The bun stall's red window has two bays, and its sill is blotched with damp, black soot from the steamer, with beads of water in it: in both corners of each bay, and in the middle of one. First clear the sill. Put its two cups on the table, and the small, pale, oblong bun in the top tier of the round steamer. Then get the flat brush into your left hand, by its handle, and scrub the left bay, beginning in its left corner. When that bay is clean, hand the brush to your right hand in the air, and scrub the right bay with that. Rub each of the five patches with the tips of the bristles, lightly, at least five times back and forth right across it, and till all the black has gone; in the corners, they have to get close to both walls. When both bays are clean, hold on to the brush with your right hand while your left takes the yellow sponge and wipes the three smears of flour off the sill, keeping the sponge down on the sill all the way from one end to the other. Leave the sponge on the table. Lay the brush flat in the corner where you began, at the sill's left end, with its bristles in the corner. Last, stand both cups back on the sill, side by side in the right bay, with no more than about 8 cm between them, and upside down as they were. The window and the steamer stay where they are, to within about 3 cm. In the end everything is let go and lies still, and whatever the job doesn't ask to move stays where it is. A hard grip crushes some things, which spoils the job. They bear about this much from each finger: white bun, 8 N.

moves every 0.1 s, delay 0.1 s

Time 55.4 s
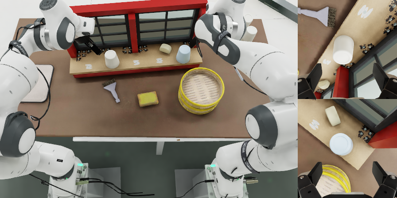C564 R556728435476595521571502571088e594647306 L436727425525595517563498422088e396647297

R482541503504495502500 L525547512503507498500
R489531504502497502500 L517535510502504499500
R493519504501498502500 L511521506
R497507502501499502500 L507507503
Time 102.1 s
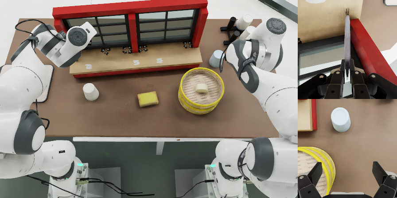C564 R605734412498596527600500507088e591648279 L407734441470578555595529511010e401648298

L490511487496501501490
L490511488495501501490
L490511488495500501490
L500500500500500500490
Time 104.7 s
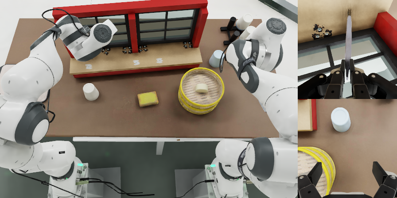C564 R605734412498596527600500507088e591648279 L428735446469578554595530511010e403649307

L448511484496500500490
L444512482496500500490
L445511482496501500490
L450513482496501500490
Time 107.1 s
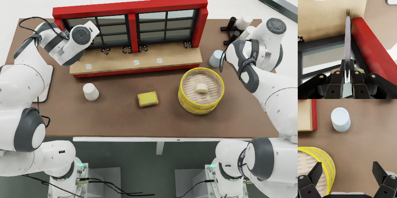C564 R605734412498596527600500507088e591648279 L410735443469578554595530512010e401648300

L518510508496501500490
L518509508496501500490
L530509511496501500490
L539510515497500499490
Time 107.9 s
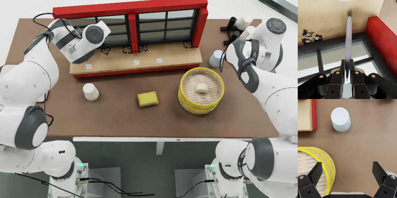C564 R605734412498596527600500507088e591648279 L424735443469579553595531510011e403648304

L522513511
L495513504
L474512499
L462514494
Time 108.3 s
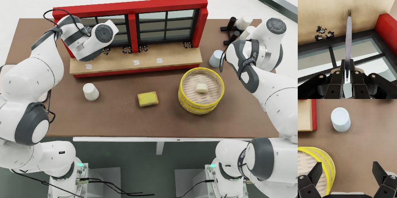C564 R605734412498596527600500507088e591648279 L430735445469579553595531511010e403649307

L453513488
L448514482496501501490
L444517479496501501490
L444516479496501501490
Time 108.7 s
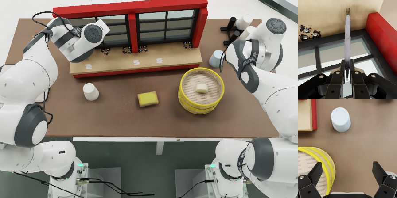C564 R605734412498596527600500507088e591648279 L419735445469578554595530511010e402648304

L449516479496500500490
L478516489495500500490
L506515499495501500490
L525513507495501501490
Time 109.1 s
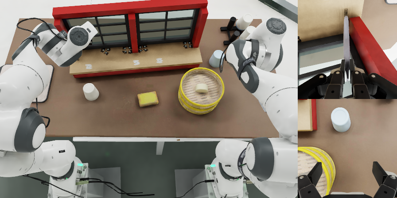C564 R605734412498596527600500507088e591648279 L408735443469578555595530511010e402648299

L539513511495501500490
L549512514496500500490
L550511517496500499490
L551511518497500499490
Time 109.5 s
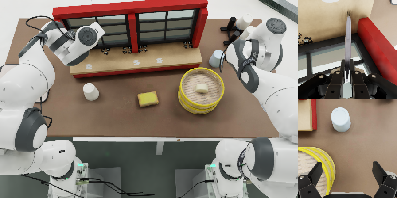C564 R605734412498596527600500507088e591648279 L417735442468578554594531510010e403648301

L550511518
L547510517
L536510515
L518509512498500493490
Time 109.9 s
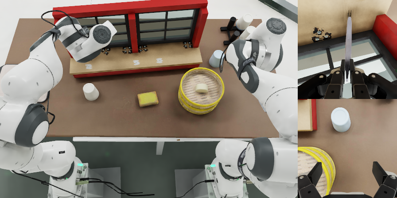C564 R605734412498596527600500507088e591648279 L430735444469579553595531510011e403649306

L501509508499500488490
L496511506499500488490
L491511503499501487490
L489512498499501487490
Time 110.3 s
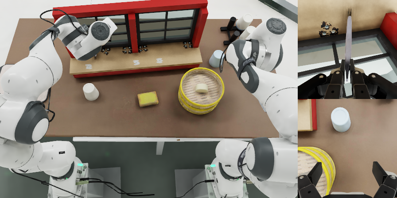C564 R605734412498596527600500507088e591648279 L432735446474580554597523511011e403649308

L488511498499502487490
L491511498499502490490
L492511498499502491490
L492511497499502492490
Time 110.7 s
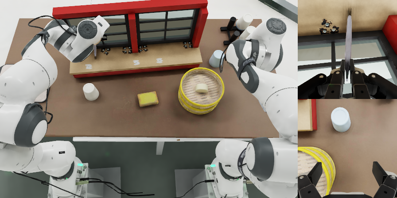C564 R605734412498596527600500507088e591648279 L429734446484582555599512512011e402648305

L491511497499502491490
L491510497499502491490
L491510497499502492490
L494510497498502495490
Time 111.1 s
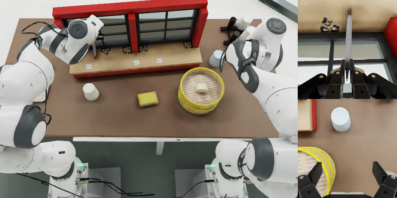C564 R605734412498596527600500507088e591648279 L426734446491583555599503512010e401648303

L497510496498502497490
L499510496498503499490
L500510496497503500490
L500500500500500500490
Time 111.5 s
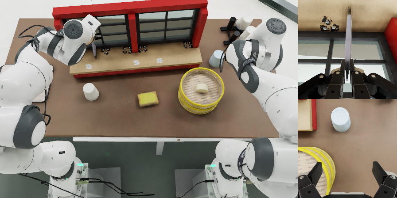C564 R605734412498596527600500507088e591648279 L425733447493583556599500512010e401648302

hold
hold
hold
hold
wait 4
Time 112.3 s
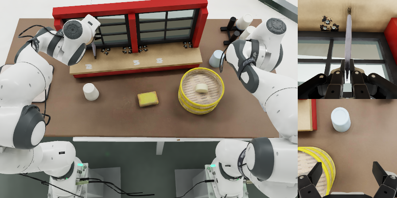C564 R605734412498596527600500507088e591648279 L425733447493583556599499513010e401648302

hold
hold
L516501501499502500490
L531504502498503500490
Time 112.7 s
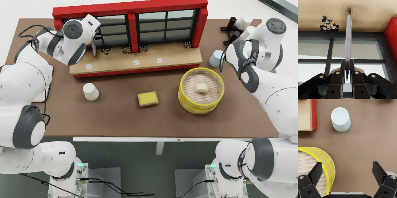C564 R605734412498596527600500507088e591648279 L425733446493583556599500512010e401648302

L534505503497503500490
L541507506497502500490
L545508510
L541510512
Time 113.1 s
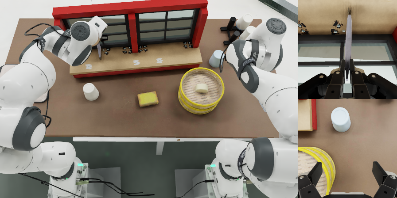C564 R605734412498596527600500507088e591648279 L434733445494583556600501510010e402648303

L544511514
L547511515
L542513515
L518513506497500498490
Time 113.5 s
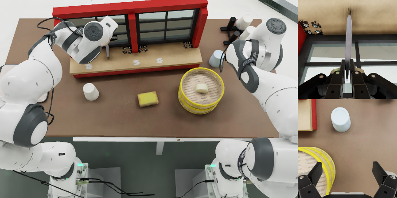C564 R605734412498596527600500507088e591648279 L446734446493582556600501510010e402649306

L492513498497500498490
L478514493497500499490
L465515491497500499490
L454514487496501500490
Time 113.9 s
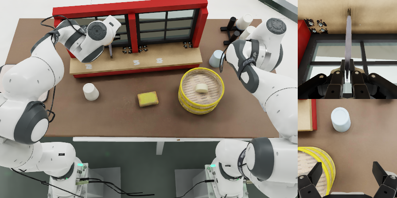C564 R605734412498596527600500507088e591648279 L447734447494582557600500510010e402649308

L454513486496501500490
L451512484497500500490
L450511484497501500490
L455511484497501501490
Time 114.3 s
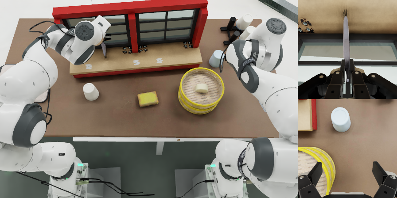C564 R605734412498596527600500507088e591648279 L435734446495582557599499510010e401648304

L481509493497501501490
L509509501497501501490
L523511505497501501490
L536511508497501500490
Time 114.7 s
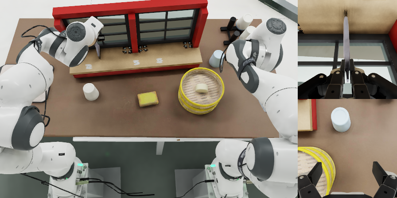C564 R605734412498596527600500507088e591648279 L430734445494582557600500510010e401648302

L543512511497500500490
L539514513497500499490
L542514515497500499490
L545514516497500498490
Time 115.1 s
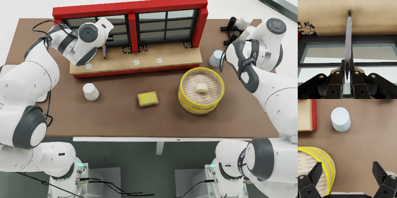C564 R605734412498596527600500507088e591648279 L440734445493582557600501509010e402648304

L541514514496500498490
L517514506496500498490
L492514497496500498490
L479514492497500498490
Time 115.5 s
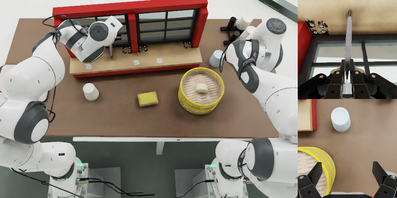C564 R605734412498596527600500507088e591648279 L448734446493582557600501509010e403649308

L466514490497500498490
L454513486496501500490
L454512485496501501490
L451512484496500501490
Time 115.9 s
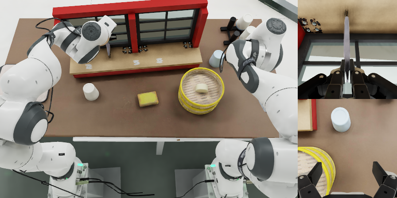C564 R605734412498596527600500507088e591648279 L441734447495582557600499510010e402649307

L449512484497500501490
L456513485497501500490
L482513493497501500490
L508513501497501501490
